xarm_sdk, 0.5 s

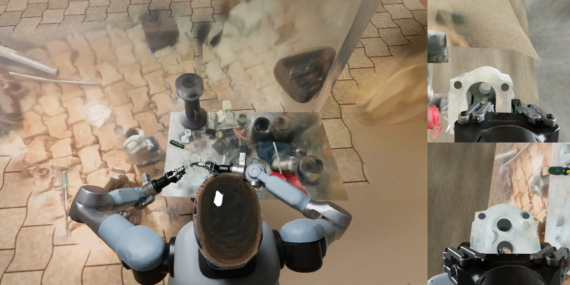R 448 91 233, 31 92 -24, 11 -29 -95, 100. L 438 124 259, 33 -89 31, -11 29 95, 24. Camera -104 27 1370, 51 -2 -86, -7 -100 -2
right.set_servo_cartesian([448.0, 90.9, 233.0, -104.3, -11.1, -15.7])
right.set_gripper_position(819)
left.set_servo_cartesian([437.6, 124.4, 258.7, 71.7, 0.1, 20.6])
left.set_gripper_position(199)

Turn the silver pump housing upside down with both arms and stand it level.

right.set_servo_cartesian([453.2, 87.4, 249.1, -104.7, -11.1, -15.8])
right.set_gripper_position(486)
left.set_servo_cartesian([428.9, 146.7, 249.9, 70.1, 0.0, 21.2])
left.set_gripper_position(491)
